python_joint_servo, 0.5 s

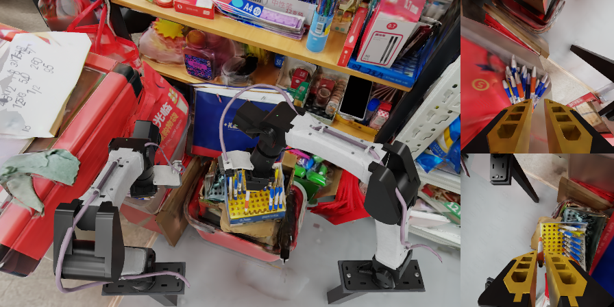R joints 50 114 100 -71 -23 -46, 206 37 140, -26 31 -91, 96 16 -22, 9. L joints -5 78 48 -56 -9 76, 229 320 79, 9 17 -98, -98 -16 -12, 15. Camera -158 87 959, 49 0 -87, -1 -100 0
right.servo_j([0.867, 1.988, 1.741, -1.246, -0.406, -0.806])
right.gripper.move(0.009)
left.servo_j([-0.089, 1.362, 0.845, -0.976, -0.165, 1.327])
left.gripper.move(0.015)

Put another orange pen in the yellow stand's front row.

right.servo_j([0.858, 1.984, 1.704, -1.229, -0.423, -0.833])
right.gripper.move(0.000)
left.servo_j([-0.082, 1.341, 0.838, -0.964, -0.190, 1.395])
left.gripper.move(0.014)
